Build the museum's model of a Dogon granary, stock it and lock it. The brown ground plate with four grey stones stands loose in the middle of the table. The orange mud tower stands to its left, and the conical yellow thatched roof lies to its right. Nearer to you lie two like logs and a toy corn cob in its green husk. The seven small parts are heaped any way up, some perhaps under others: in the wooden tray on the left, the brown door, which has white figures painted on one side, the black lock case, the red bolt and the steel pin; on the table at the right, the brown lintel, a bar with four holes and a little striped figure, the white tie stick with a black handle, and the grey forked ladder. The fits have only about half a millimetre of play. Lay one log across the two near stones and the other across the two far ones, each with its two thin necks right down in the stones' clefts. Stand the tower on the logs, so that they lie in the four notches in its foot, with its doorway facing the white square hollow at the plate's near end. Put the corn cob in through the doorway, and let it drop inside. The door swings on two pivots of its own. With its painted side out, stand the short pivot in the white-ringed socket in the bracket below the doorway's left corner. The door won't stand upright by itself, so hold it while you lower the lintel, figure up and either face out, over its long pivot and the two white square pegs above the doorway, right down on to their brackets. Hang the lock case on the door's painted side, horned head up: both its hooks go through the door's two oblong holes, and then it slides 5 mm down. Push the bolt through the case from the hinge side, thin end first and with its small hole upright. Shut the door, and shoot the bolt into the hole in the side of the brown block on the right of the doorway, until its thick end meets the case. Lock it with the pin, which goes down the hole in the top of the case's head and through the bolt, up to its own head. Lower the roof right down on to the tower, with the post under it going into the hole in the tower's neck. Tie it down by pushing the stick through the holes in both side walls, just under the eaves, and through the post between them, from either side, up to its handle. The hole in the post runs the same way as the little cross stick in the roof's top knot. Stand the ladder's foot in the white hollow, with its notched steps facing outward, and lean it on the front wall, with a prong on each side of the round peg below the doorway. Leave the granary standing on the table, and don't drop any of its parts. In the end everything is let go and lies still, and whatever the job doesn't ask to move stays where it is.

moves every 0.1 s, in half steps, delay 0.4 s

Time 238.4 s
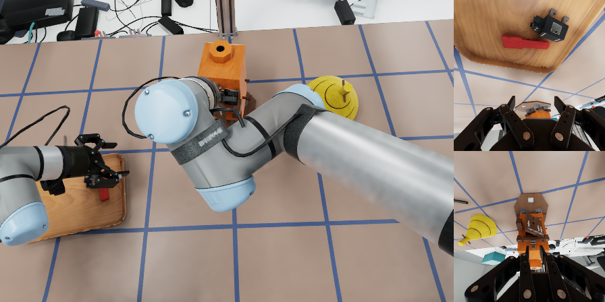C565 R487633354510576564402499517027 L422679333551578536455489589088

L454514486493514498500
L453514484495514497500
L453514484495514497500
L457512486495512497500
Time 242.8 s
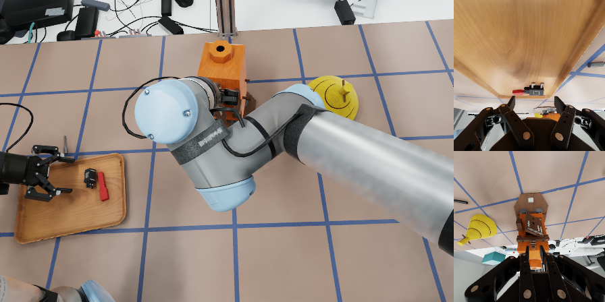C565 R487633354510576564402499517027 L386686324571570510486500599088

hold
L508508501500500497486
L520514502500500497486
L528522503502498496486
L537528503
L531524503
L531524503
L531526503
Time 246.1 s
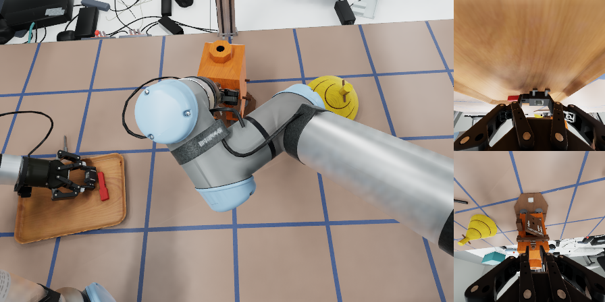C565 R487633354510576564402499517027 L395694325573568510486500599058

L497468500
L497482500
L496490501
L497494503
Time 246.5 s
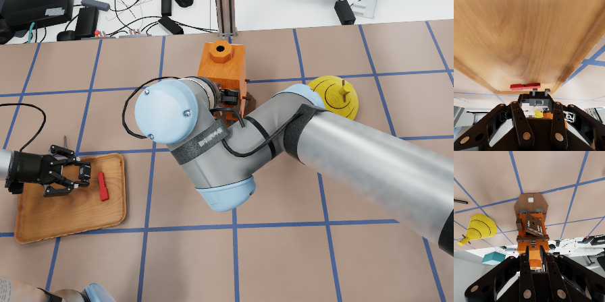C565 R487633354510576564402499517027 L395685325573568510486501599058

hold
hold
hold
hold
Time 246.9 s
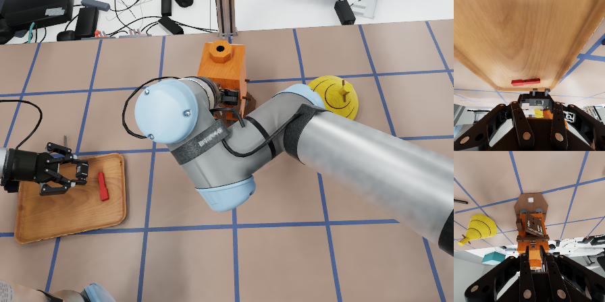C565 R487633354510576564402499517027 L395682325573568510486500599058

hold
R502500493500500503521 L512498498
R504500489499500508521 L524494498
R506500482499500511521 L536490496499502498490
R509496479497502515521 L543484495497504497490
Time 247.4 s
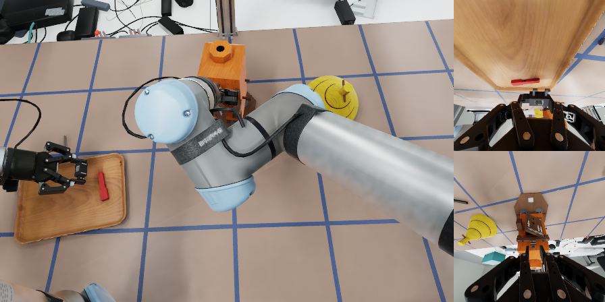C565 R487633354510576564402499517027 L395682326572568511486500599058

R509496477497502515506 L546482496
R511496475496502517500 L549482496497504497490
R511496475497502518500 L549480496499504496490
R509496477497502515500 L544482497
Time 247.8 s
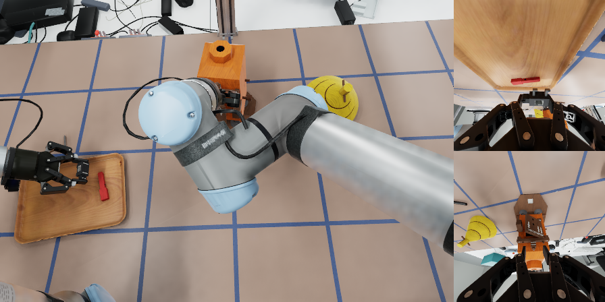C565 R487634353509576564402497517045 L397681326572568510486500599058

R509496477497502515500 L544482497499504496490
R509496477497502515500 L546482496
R509496477496502517500 L547482494497504497490
R511496475497504518500 L547482494496504495490
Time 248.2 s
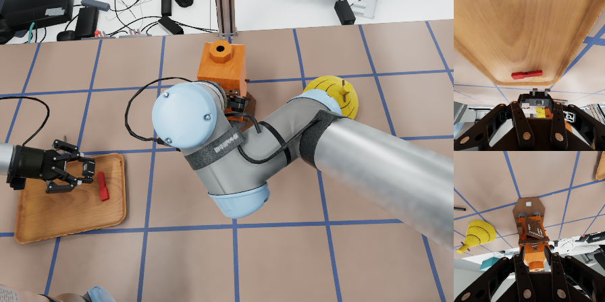C565 R488633350504578563402490518048 L402679325573567509488501599058

R511496475497504518500 L547482494496504495490
R511496475497504518500 L550482495496504495490
R511496475497502518500 L550480495497504497490
R509496477497502515500 L545482494
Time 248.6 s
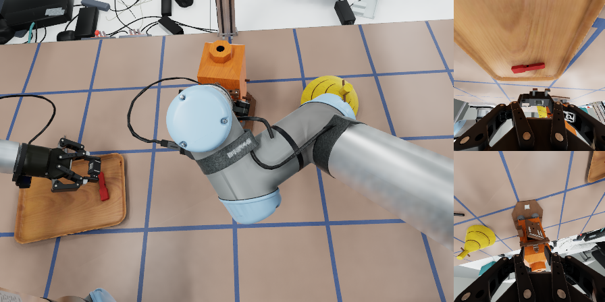C565 R489633347499579562403484519048 L407677325574567507489502599058

R509496477497502515500 L545482494497504497490
R511496475497502515500 L545482494497504497490
R511496475497504515500 L547482494496506495490
R512496474496504517500 L547482494496506495490
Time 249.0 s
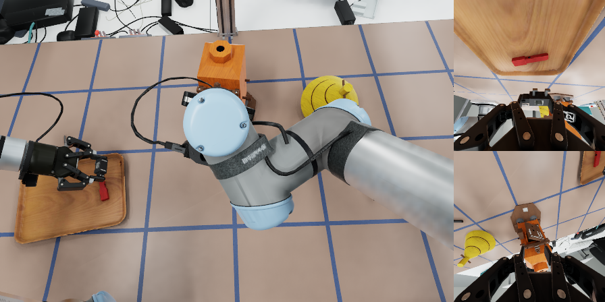C565 R490633345494579561405477521048 L413675325575565505491503600058

R512498474496504517500 L547480494496506495490
R512498474496504517500 L547480497497504497490
R512498474497502518500 L549480496497504497490
R509496477497502515500 L543482495
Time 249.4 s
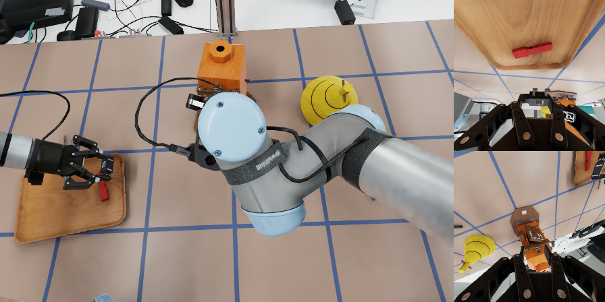C565 R492633342490580560407472522048 L418673324576565503493504600058

R509496477497502515500 L543482495497504497490
R509496477497502515500 L545482494497504497490
R511496475496504517500 L546480493496506495490
R511496475497504518500 L547480494496506495490
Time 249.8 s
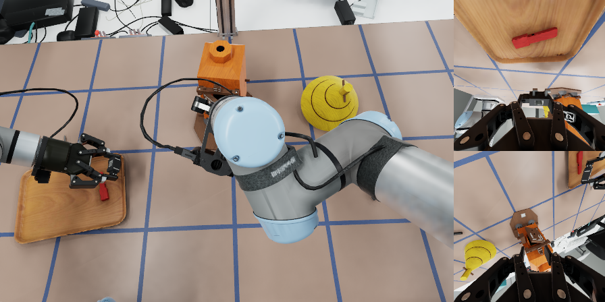C565 R493633339485580558409466524048 L423671324577564501495505600058

R512496474497504518500 L547478494496506495490
R511496473497504518500 L546478496497506497490
R511496473496504517500 L546478496497506497490
R511496475497502515500 L541482497497504497490
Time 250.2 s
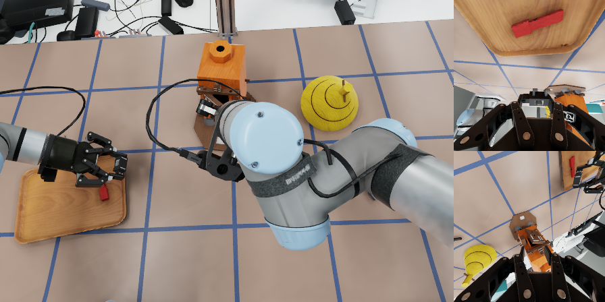C565 R494632336481579558412460525048 L428669323578563499497507600058

R511496475497502515500 L543482495497504497490
R511496475497502515500 L544480497497504497490
R511496475497504515500 L546480496497506497490
R511496475496504517500 L546478496497506497490
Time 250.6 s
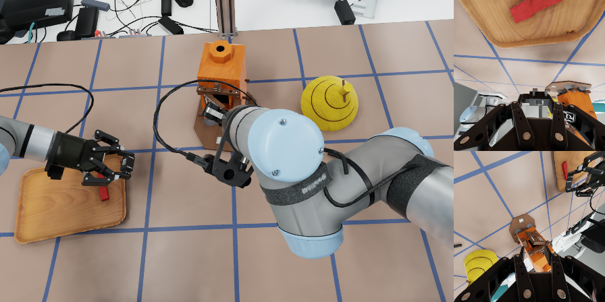C565 R495632333476579557415454527048 L434667323579561496499508600058

R512496474496504517500 L546478496495506497490
R511496473496504517500 L546478496495506497490
R511496473497504518500 L546478496495506497490
R511498475497504515500 L543480495497506497490
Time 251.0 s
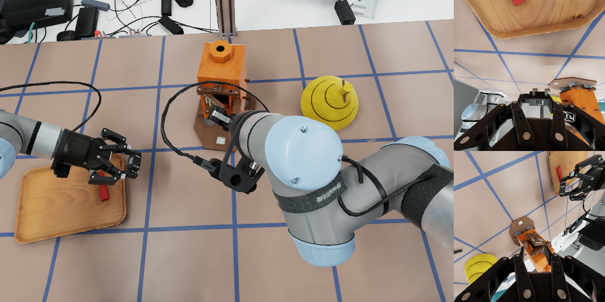C565 R497632330471578556419450529048 L439665322579560494501509600058

R511498475497504515500 L543480495497506497490
R511498475497504515500 L543480495497506497490
R511496475497504515500 L544480497497506497490
R511496473497504518500 L546480496496506498490
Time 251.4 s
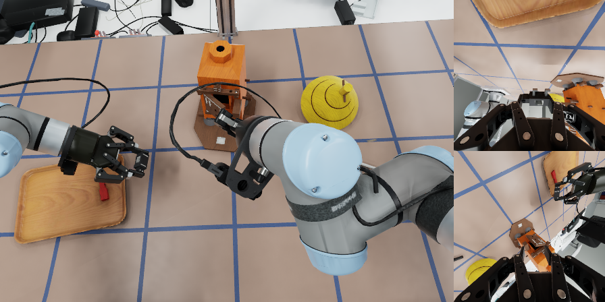C565 R498632327467577555423445531048 L444662322580559490504511599058

R511496473497504518500 L547478497496506498490
R511496473497504518500 L547478497495506497490
R511496473497504518500 L547478497495506497490
R511496475497502515500 L543480495496506495490
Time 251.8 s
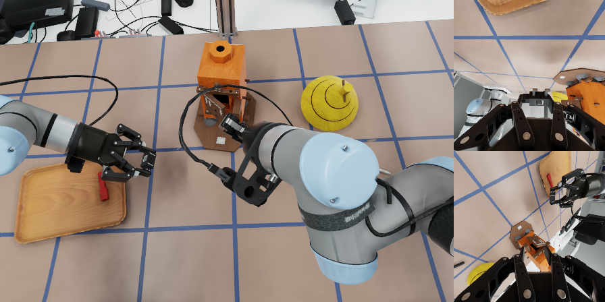C565 R499631324463575555427440533048 L449660321580558488506512599058

R511498475497502515500 L543482495497506497490
R511498475497502515500 L543482495496506498490
R511498475497504515500 L543482495496506498490
R511496473496504517500 L546480496495506497490
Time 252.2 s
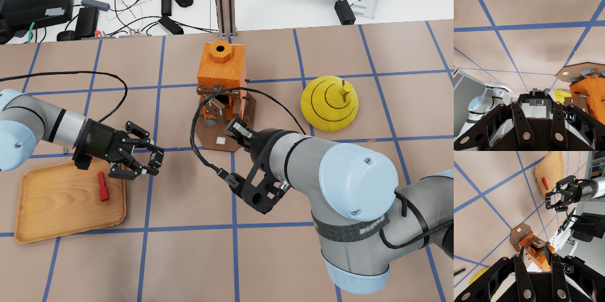C565 R500631321458573554432435535048 L455657321581557485509514599058

R511496473496504517500 L546480496495506497490
R511496473496504517500 L546480496495506497490
R511496473497504518500 L546480496495506497490
R511498475497504515500 L541482497496506498490
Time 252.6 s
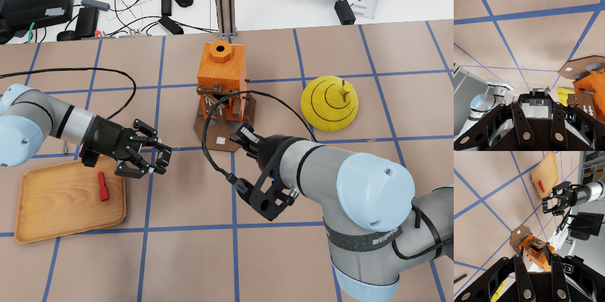C565 R502631318454571554437432536048 L460655321581556482512515598058

R507498481499502511500 L543484495496506498490
R505498488498502507500 L543484495496506498490
R502498493 L546482496496508498490
R502498496 L546482496495508497490
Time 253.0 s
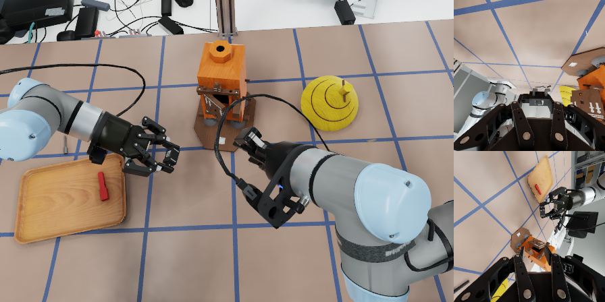C565 R503630315450568554442428539048 L465653320581555479514516598058

L546480496495508497490
L546480496495506497490
L547480497495506497490
L541484497496506498490
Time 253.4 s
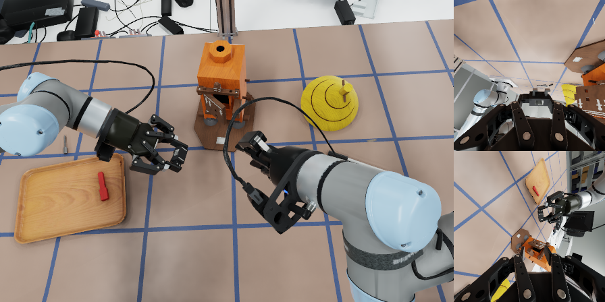C565 R504630314448567554445426539048 L470651320581554476517518597058

L543484495496506498490
L543484495496506498490
L546484496494506499490
L546482496494506499490
